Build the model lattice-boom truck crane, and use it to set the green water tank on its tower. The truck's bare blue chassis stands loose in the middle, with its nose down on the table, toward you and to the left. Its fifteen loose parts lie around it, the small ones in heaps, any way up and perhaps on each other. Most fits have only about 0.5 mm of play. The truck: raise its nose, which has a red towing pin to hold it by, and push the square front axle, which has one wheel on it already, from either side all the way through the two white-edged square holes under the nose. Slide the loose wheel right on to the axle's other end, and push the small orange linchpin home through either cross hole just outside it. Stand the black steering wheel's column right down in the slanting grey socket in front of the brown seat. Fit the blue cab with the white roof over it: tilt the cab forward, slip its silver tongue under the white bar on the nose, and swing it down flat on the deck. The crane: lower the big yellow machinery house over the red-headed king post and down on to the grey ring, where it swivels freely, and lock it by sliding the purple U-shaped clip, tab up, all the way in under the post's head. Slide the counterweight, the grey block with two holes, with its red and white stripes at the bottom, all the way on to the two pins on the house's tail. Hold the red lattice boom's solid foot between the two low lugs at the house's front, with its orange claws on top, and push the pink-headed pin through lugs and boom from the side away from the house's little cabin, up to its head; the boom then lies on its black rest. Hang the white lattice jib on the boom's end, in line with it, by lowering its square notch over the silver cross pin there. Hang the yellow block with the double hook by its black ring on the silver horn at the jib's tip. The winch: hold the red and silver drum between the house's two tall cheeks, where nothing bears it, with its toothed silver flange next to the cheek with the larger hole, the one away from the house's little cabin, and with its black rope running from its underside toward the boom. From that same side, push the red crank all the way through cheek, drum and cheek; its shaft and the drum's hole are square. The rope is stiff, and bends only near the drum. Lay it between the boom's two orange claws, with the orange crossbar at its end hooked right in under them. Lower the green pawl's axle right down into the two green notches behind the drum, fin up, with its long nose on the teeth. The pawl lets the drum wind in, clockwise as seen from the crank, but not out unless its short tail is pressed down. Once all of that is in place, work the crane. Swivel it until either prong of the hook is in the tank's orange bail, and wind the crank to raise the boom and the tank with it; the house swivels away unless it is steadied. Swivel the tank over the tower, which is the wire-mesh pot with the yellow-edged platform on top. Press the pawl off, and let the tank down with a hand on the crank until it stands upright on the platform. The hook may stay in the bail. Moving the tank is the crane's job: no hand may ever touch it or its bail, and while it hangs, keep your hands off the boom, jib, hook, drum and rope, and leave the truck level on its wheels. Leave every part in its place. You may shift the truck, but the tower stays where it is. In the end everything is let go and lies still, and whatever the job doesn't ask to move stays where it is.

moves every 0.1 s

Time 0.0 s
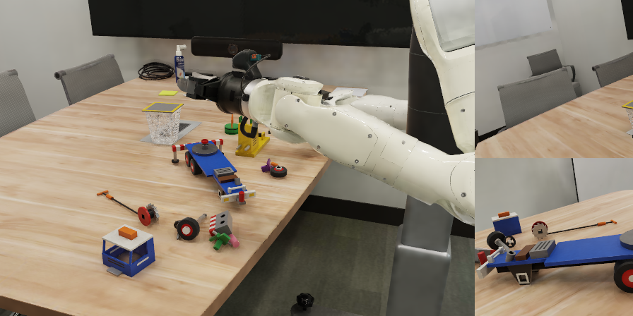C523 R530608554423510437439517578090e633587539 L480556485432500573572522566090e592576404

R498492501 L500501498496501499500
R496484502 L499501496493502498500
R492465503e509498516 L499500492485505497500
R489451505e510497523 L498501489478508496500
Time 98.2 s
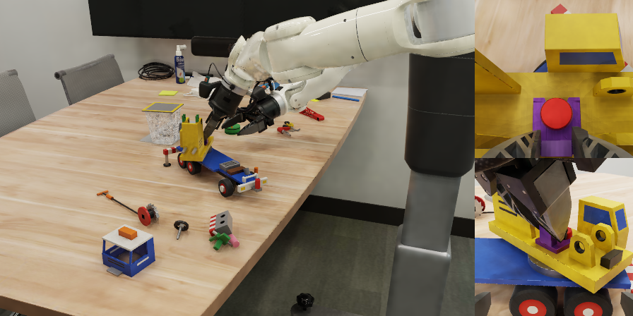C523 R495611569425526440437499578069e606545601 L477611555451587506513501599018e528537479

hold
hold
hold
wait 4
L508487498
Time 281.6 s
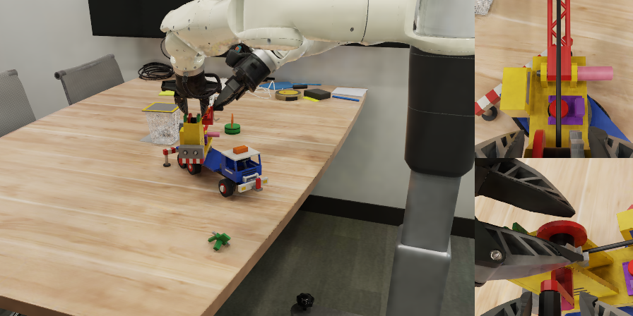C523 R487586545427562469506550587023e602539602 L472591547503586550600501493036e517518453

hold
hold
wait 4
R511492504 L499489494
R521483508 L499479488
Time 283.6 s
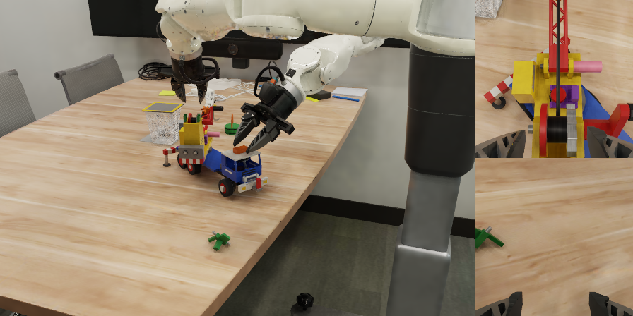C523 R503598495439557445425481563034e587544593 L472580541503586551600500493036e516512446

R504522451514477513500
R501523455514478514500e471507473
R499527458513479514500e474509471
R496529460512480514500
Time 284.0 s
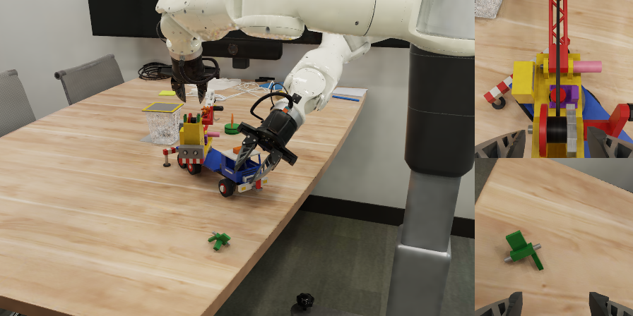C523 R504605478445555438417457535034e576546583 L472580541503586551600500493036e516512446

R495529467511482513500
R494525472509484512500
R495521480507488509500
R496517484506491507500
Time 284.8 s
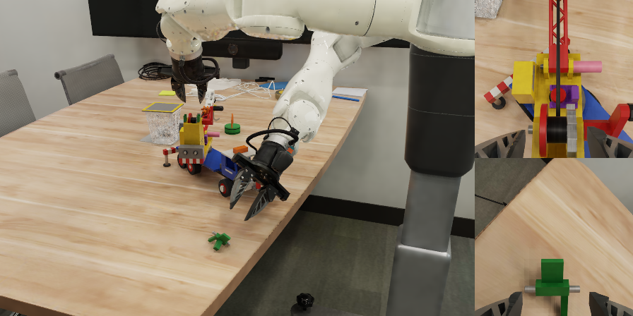C523 R501618462452554431424435502034e566549568 L472580541503586551600500493036e516512446

hold
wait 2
R495506492
R490512485
R494508488
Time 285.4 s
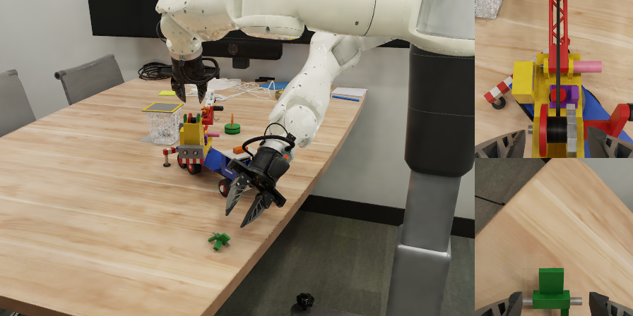C523 R499621459452554431424435502034e565550563 L472580541503586551600500493036e516512446

R494507491
R493508490
R495507490
R495507493
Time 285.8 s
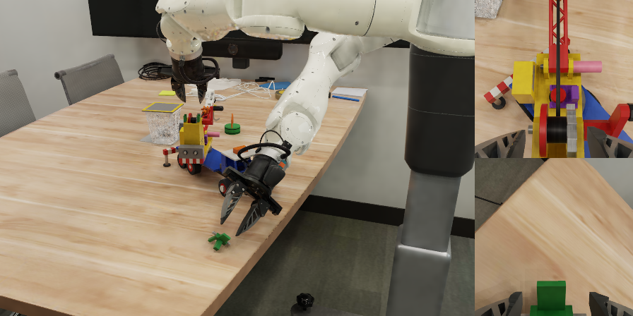C523 R496623455451554431424435502034e564552559 L472580541503586551600500493036e516512446

R496506494
R497505494
R499503497
R499503497
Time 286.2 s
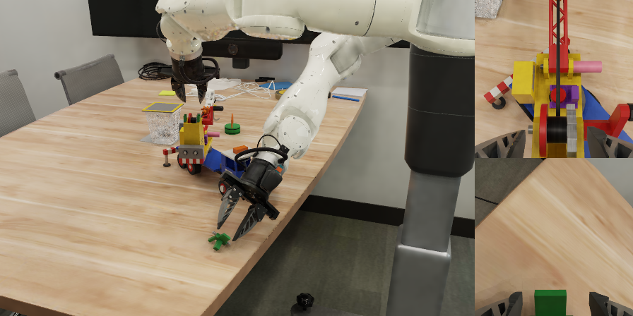C523 R495625453451554432424435502034e564553555 L472580541503586551600500493036e516512446

R499503497
R499503496
R498504496
R498504496
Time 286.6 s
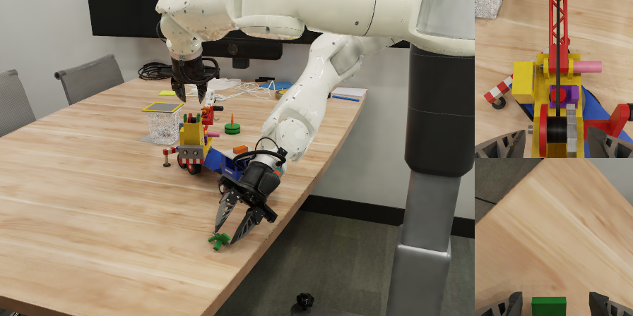C523 R493626452451554431424435502034e564554553 L472580541503586551600500493036e516512446

R500503498500500500474
R501501500500500500474e503504500
R501501500500500500486
R500501501499500500491
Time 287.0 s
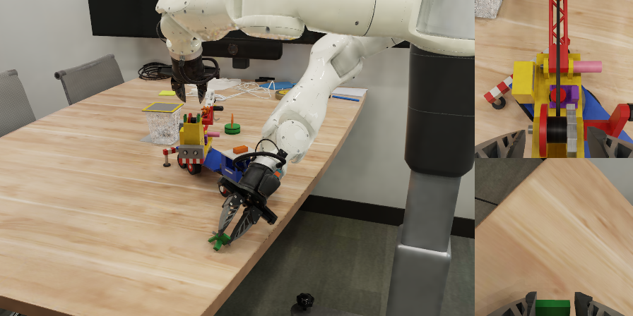C523 R494626451451554431424435502018e564555553 L472580541503586551600500493036e516512446

R500501501500500500491
R500501502500500500491
hold
hold
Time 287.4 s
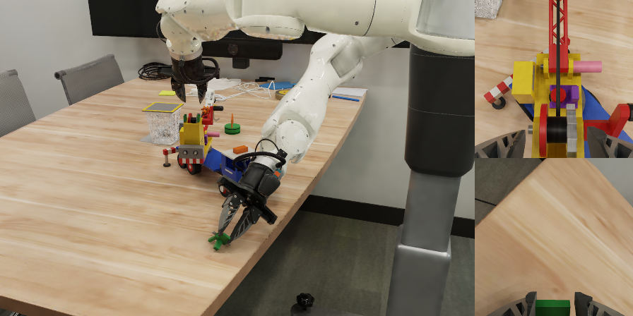C523 R494626451451554431424435502018e564555553 L472580541503586551600500493036e516512446

hold
hold
R502485503500500501490 L501495497502502503487
R503469507500500503490 L503491495504504505487
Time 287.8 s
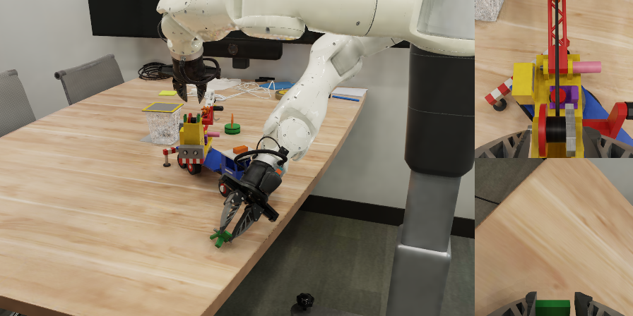C523 R494623453451554432425434502018e565553557 L472580540502585553600503491027e516512442

R507453518499500510490 L505480488510509510492
R513448531498500516490 L508471483514513514500
R515453542498500517490e524489553 L510470476515514517500
R512458546499501517490e529490550 L514472476516515518500
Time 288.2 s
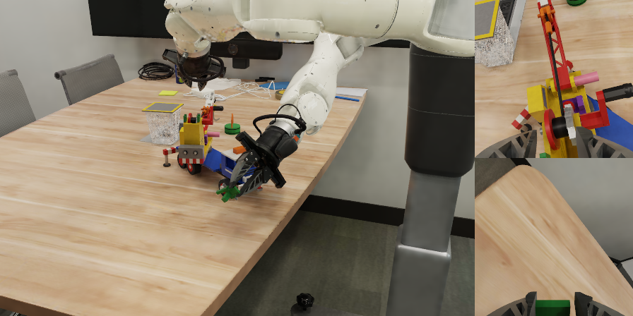C523 R498607464442543431438422503018e569548573 L474570534497574567594524478022e519511425

R506461552499502517490 L516481471516514519500
R503464554500502518490 L516487468516512520500
R499468556500503517490 L519497465515511520500
R498469554500502517490 L520502463514510521500e535519452
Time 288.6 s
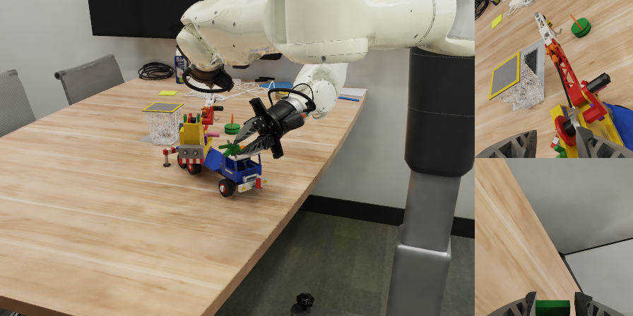C523 R499590490429524433463407506018e583541591 L481563520490552585573562471022e531515401

R493473548501503515490e531494523 L519510464514509521500e534520459
R490478542501503512490e526498516 L516513467515508522500
R491482531499502510490 L514522472513506521500
R490485527500502509490 L513528475512504521500
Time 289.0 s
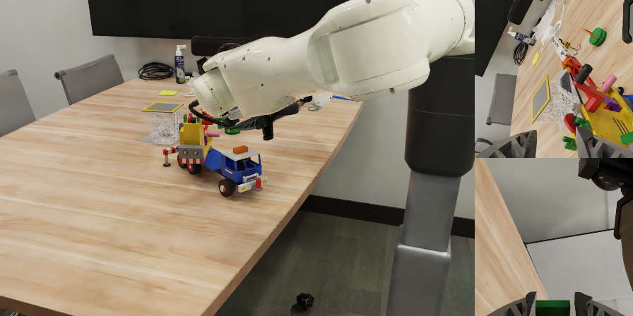C523 R496582506424512436479402506018e593539598 L487568508486528595543588481022e542522389

R494491517500501505490 L512529480510503518500
R495492511500501504490 L508530482509502515500
R498494504 L505524487507502512500
R499496501 L505522489504501509500
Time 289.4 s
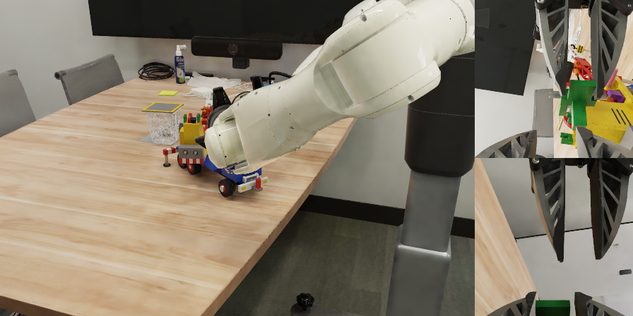C523 R494581510423509437483402506018e594539599 L491577502485512598521597492022e543526389

R499497500 L502513493503501507500
R499497499 L501510496502500504500
R499497499 L500505498
R499498499 L501504499
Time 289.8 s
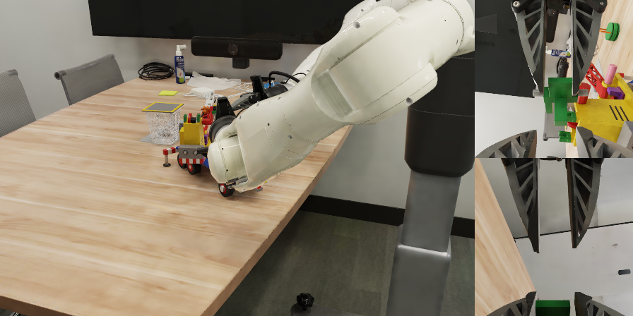C523 R494580510423509437484402506018e594539599 L491580500485508599516599495022e542528390

hold
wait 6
L498502510
L497503518499500499500
L498503519
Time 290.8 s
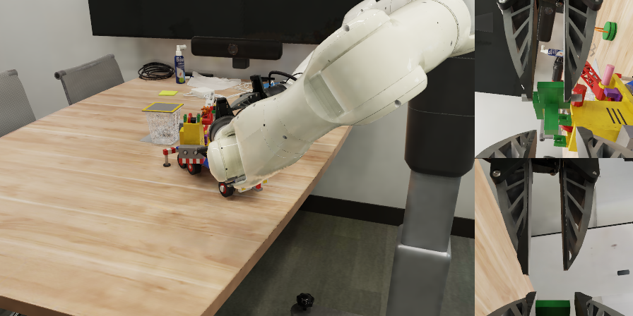C523 R494580510423509437484401506018e594539599 L491581505485509598517598493022e540529392

L498500510
L498500508
L497500509
L498500510
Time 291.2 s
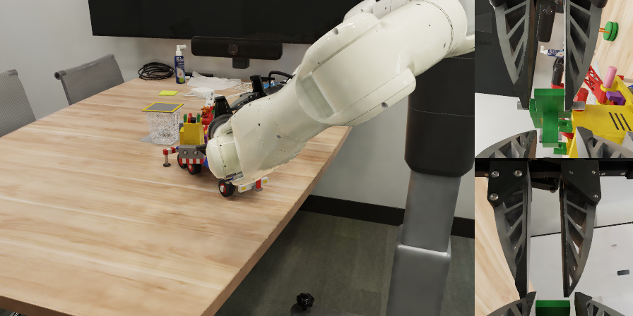C523 R494580510423509437484401506018e594539599 L490582508485509598517598493022e538530394

L498499506
L499499506
L498500507
L498500508
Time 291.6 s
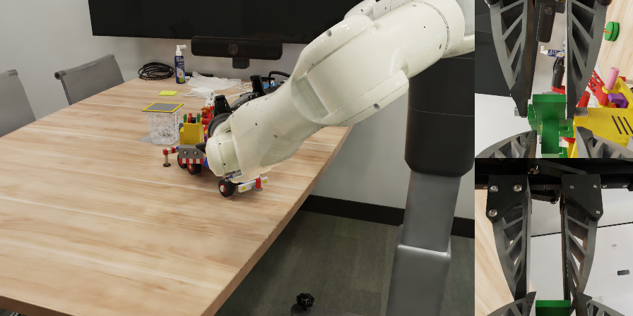C523 R494580510423509437484401506018e594539599 L490582511485509598517598494022e537530395

L498500507
L499500505
L499499502500500500478
L499499500500500500478
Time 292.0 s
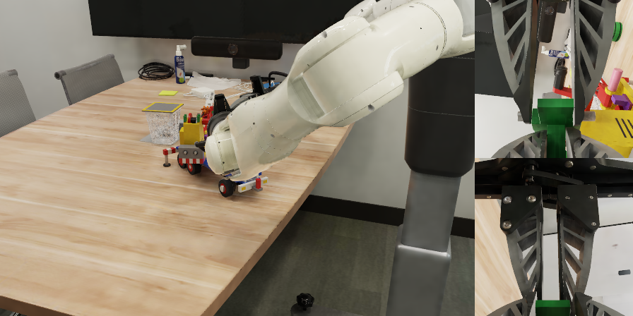C523 R494581510423509437484402506018e594539599 L489582513485509598517598494010e536531396

L499501500499500500490
L500501499499500500492
L500501499499500500492
L500501499500500500492
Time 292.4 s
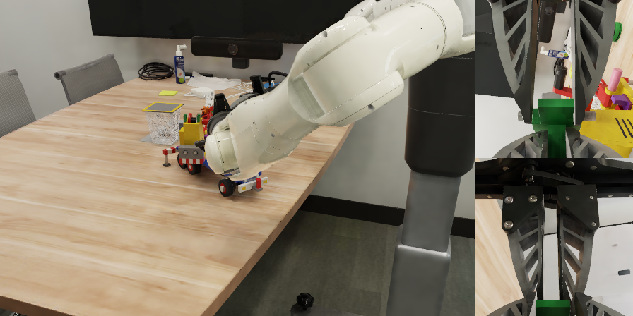C523 R494581510423509437484402506018e594539599 L489582513485509598517598494009e536531396

hold
hold
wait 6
R500499501500500500514
R500499501500500500509
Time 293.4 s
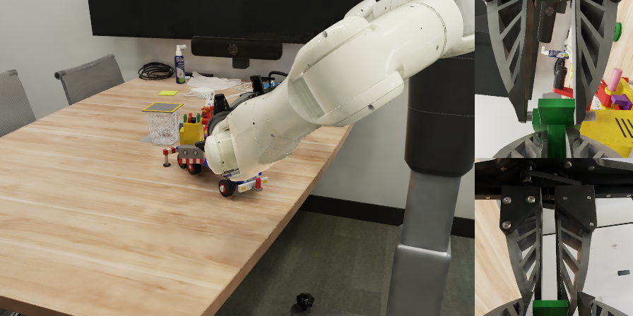C523 R494580510423509437484401506024e594538599 L489582512485509598517598494009e536531396

R500500501500500500505
R500502501
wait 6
R512500510
R523498519
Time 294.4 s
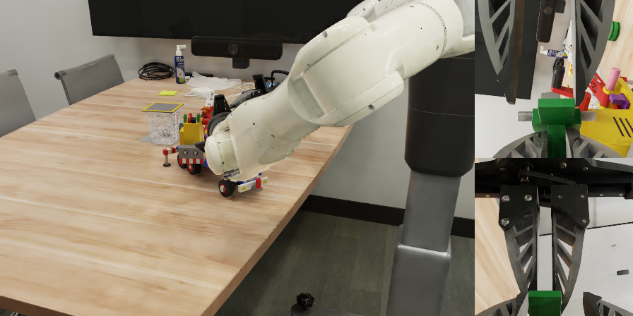C523 R497580513423508437484401506027e597538601 L489582512485509598517598493009e536531396

R522499524498503497500
R517501525495505494500 L499498501
R504504531489510489500 L498498503499502503492
R493508536484515485500 L496497505497503507492
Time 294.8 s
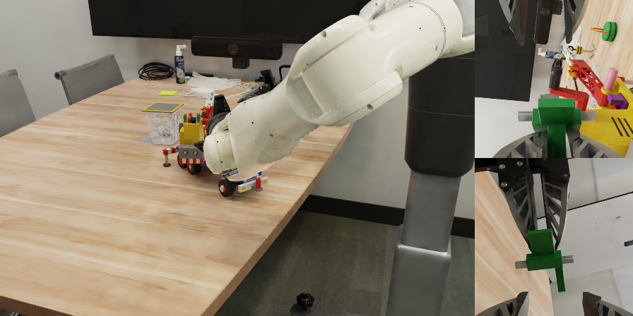C523 R501580524418511443476404516027e606535605 L489582513486510598515598492009e536531397

R488507536483516484500e515505502 L493495509494507515492
R488508535483516484500e514505501 L490495513492510522492
R489506532485514486540 L487493515491511525492
R491506527487512487540 L486493515490512525492
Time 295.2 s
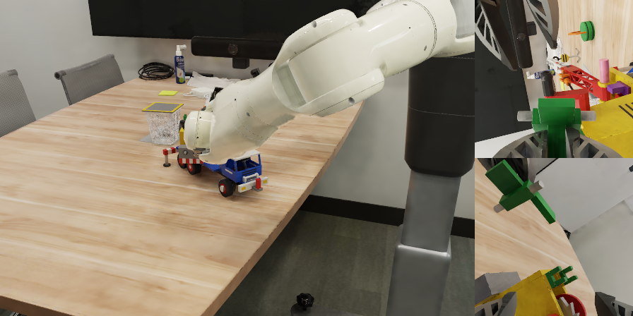C523 R495583540410520462462421549050e611536605 L486581518496521598480596479009e531529402

R492504522490510490530 L486492516491513525492
R494503517492508492511 L486493516492513525492
R497503511495505495500 L487493516493514525492
R498502507497503497500 L487493516493515525492
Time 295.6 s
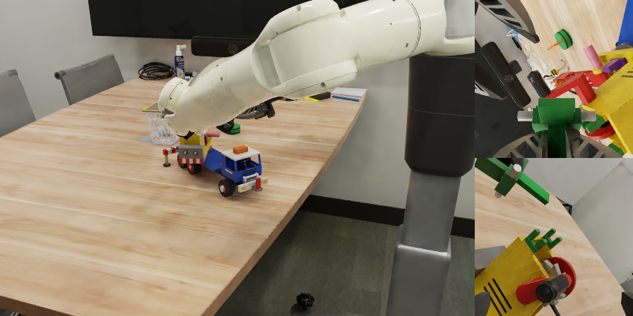C523 R493584547408525469460431560070e612535606 L481579524506534594442578475009e525526410

R499503503 L487494515493515524492e487496524
L487494515494516523492e488496527
R501502499 L487492516495517523492
R501501498 L487493516495518523492
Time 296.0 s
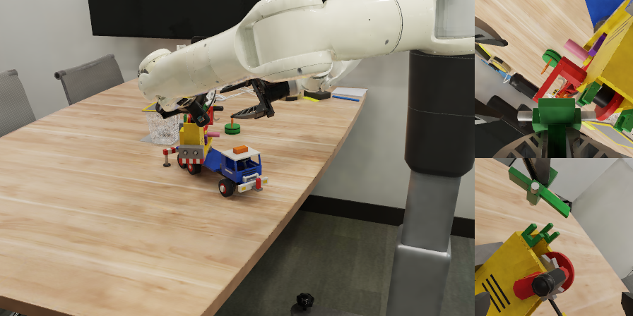C523 R493585548408526470460432561070e612535606 L476578530515547587414550488010e520523422

R501501498 L487494515495518522492
L486495515495518522492
L489498511497513516492
L493502508498508511492
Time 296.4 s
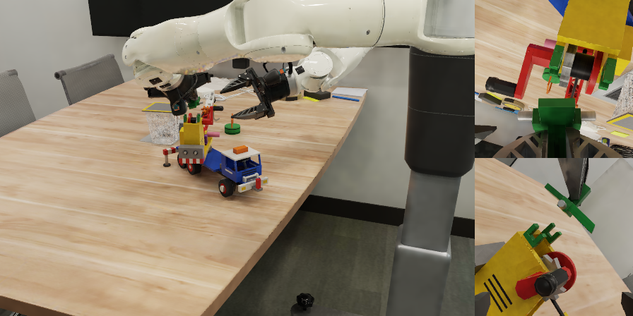C523 R493585547408526469460432561070e612535606 L472577535520556580403525506010e517519435

L497507502498504505492
L499506502
L499506500
L501505500
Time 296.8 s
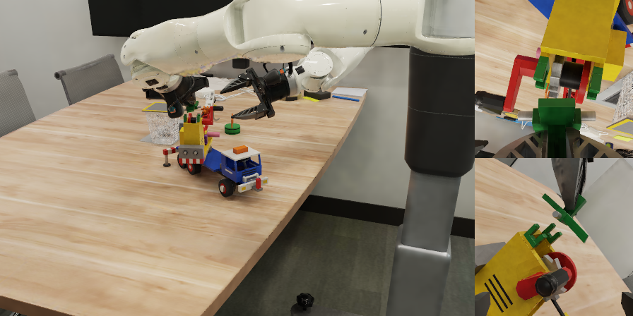C523 R493585547408526469460432561070e612535606 L471579536520558579403522508010e516520437

L501503500
L501502500
hold
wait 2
L501503500
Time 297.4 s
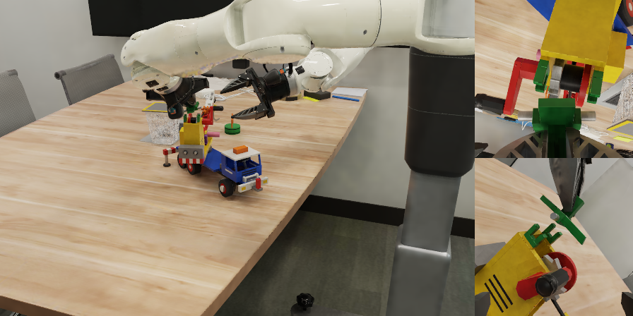C523 R493585547408526469460432561070e612535606 L471579536520558579403522508010e516520438

L500506500
L500508499501500500492
L500508499
L498505499
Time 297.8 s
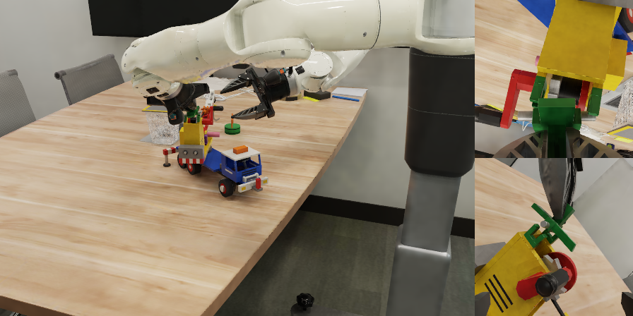C523 R493585547408526469460432561070e612535606 L471582535520557580403522509010e516522437

L496502500
L498502501501499508491
L501503500502499516491
L505502499501501514491
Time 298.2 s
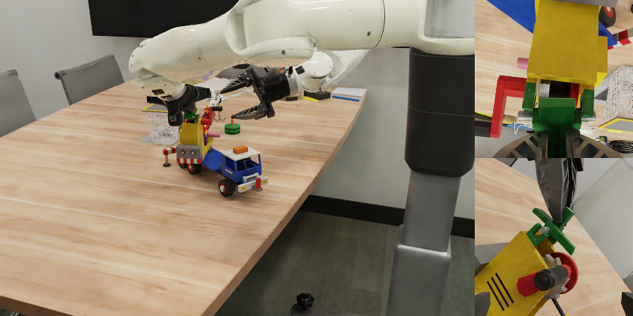C523 R493585547408526469460432561070e612535606 L470583536511558581401508508010e517521433

L505504499500501510491
L504506499500500506491
L503507499500500503491
L503508499
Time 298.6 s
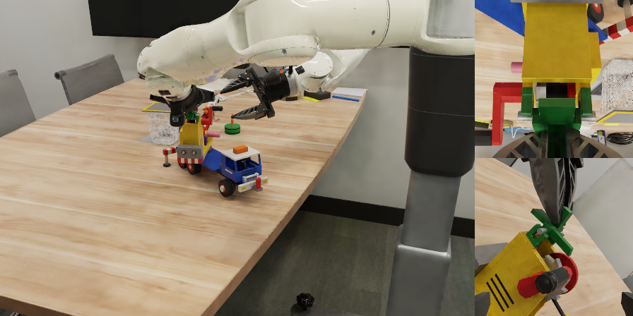C523 R493585547408526469460432561070e612535606 L471583535507558581400500508010e517520430

L503508499
L503508499
L503508499
L503508499
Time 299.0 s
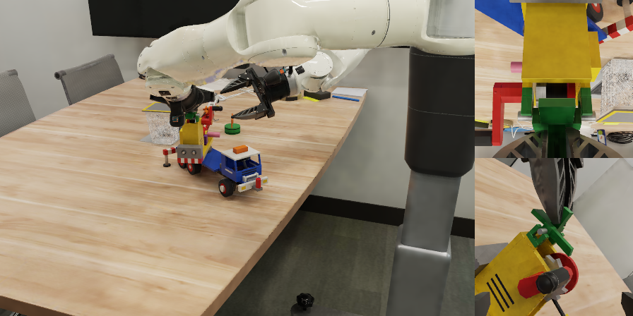C523 R493585547408526469460432561070e612535606 L471583536506557582400499508010e517520430

L503508499
L503508499
L503508499
L503508499
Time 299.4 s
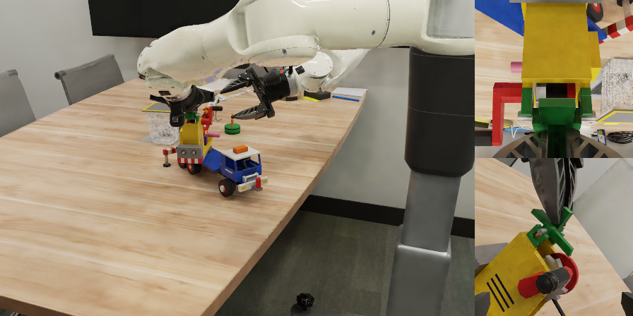C523 R493585547408526469460432561070e612535606 L471583536506557582400499508010e517520430

L503508499
L503508499
L503508499
L503508499
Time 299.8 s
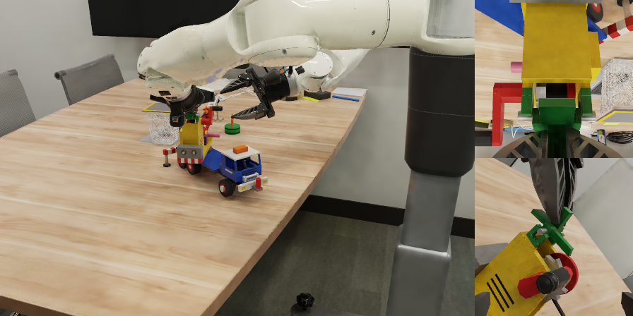C523 R493585547408526469460432561070e612535606 L471583536506557582400499508010e517520430

L503508499
L503508499
L503508499
L503508499
L503508499
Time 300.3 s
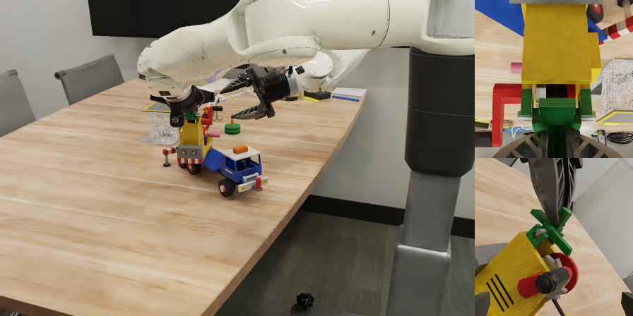C523 R493585547408526469460432561070e612535606 L471583535506557582400499508010e517520430

L503507499
L502503500
hold
hold
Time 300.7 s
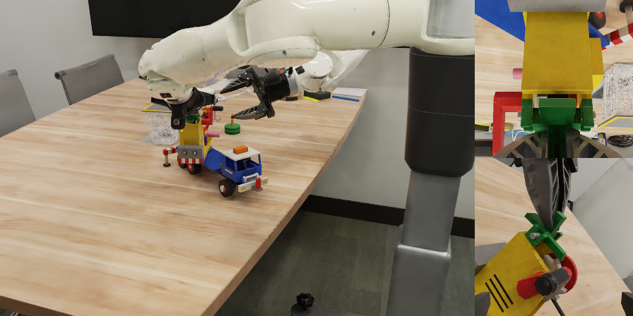C523 R493585547408526469460432561070e612535606 L471585535506558581400500508009e517520430

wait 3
L499498500
L498494501501500501492
L498489501
L498484501
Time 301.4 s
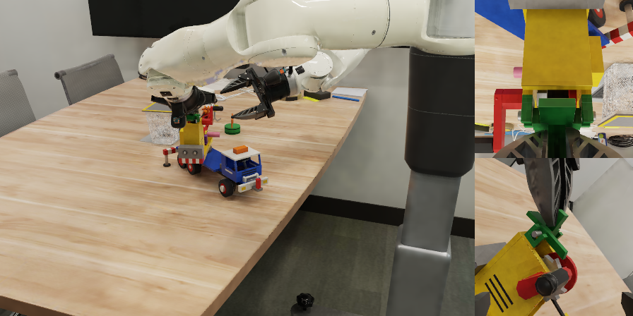C523 R493585547408526469460432561070e612535606 L471584535506558581400499508009e517520430

L498481501
L498481501
L499487501
L499493501
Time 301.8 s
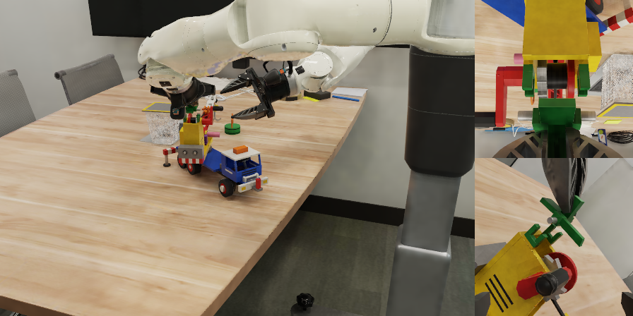C523 R493585547408526469460432561070e612535606 L471579535506558581400499509009e518518429

L498496500
L498496500
L498496500
L498496500
L498496501
L499497501
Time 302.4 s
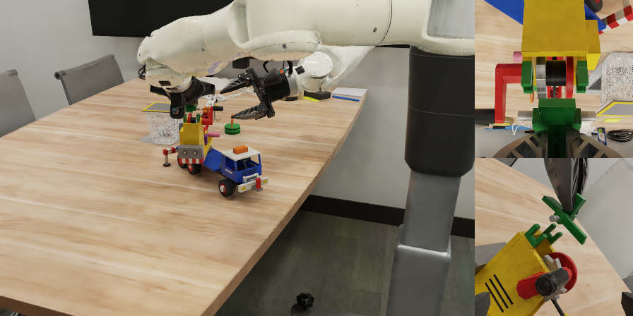C523 R493585547408526469460432561070e612535606 L471579535506558581400499508009e518518429

hold
hold
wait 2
L500500500500500495492
L500500500499500491492
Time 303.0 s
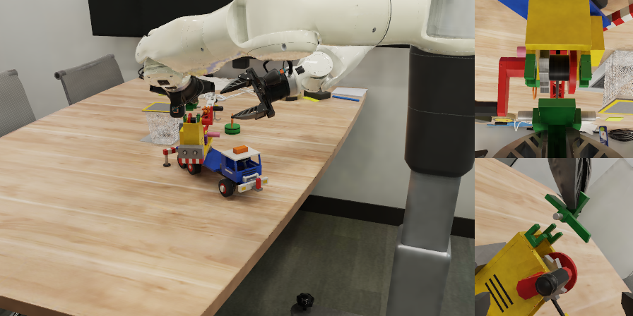C523 R493585547408526469460432561070e612535606 L471578536509557581400504509010e517518430

L499502499498500490492
L499502499498500490492
L498503499498500489492
L498503499498500489492
